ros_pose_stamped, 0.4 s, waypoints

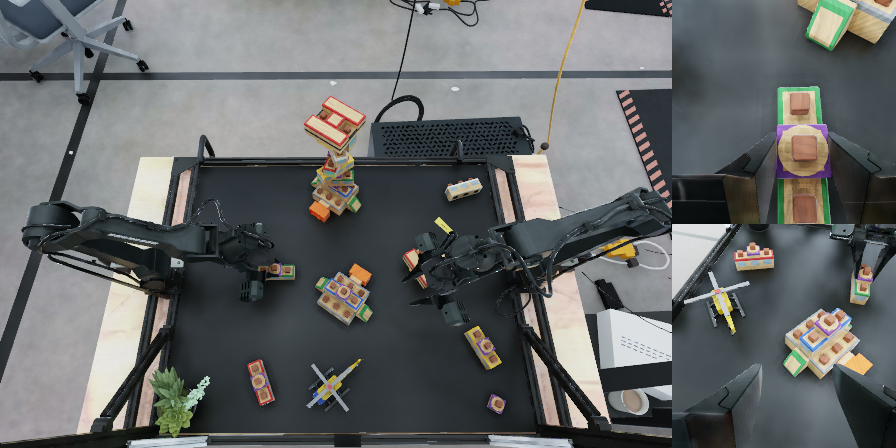R -82 -139 198, -19 74 -64, 97 25 0, 45. L 18 176 45, 0 -62 -79, -100 -1 0, 31. Camera -295 17 1010, 41 0 -91, 0 -100 0
right_pose: {position: {x: -0.0817, y: -0.1389, z: 0.1978}, orientation: {x: -0.555, y: -0.717, z: -0.258, w: 0.333}}
right_gripper: {position: 0.0452}
left_pose: {position: {x: 0.0176, y: 0.1755, z: 0.0445}, orientation: {x: 0.670, y: -0.666, z: 0.231, w: 0.232}}
left_gripper: {position: 0.0308}

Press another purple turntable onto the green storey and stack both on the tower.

right_pose: {position: {x: -0.0817, y: -0.1389, z: 0.1978}, orientation: {x: -0.555, y: -0.719, z: -0.257, w: 0.331}}
right_gripper: {position: 0.0455}
left_pose: {position: {x: 0.0196, y: 0.1755, z: 0.0545}, orientation: {x: 0.670, y: -0.665, z: 0.233, w: 0.234}}
left_gripper: {position: 0.0000}
